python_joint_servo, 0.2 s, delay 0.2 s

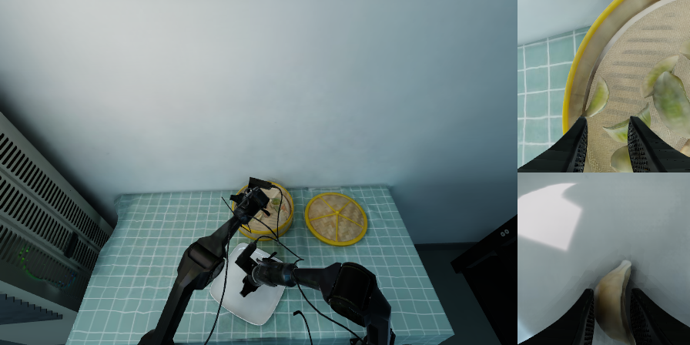R joints 56 110 -61 -12 24 18, 228 45 25, 24 27 -93, 76 -65 0, 25. L joints -35 136 -124 31 65 -33, 505 62 103, 51 26 -82, -10 -93 -36, 28. Camera -80 -1 950, 66 0 -75, -3 -100 -3
right.servo_j([0.985, 1.928, -1.068, -0.203, 0.419, 0.309])
right.gripper.move(0.025)
left.servo_j([-0.617, 2.380, -2.164, 0.546, 1.142, -0.580])
left.gripper.move(0.028)

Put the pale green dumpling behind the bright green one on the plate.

right.gripper.move(0.021)
left.servo_j([-0.548, 2.450, -2.168, 0.489, 1.034, -0.617])
left.gripper.move(0.027)
